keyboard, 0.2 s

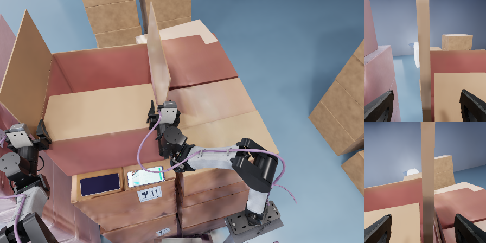R -76 680 557, -15 -16 98, 96 20 18, 60. L -519 684 467, -19 -13 97, 98 2 19, 63. Camera 1024, 0 82 57, 100 0 0

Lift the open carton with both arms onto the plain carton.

R> a2 f3 w4 x6 L> a1 f2 w5 x10
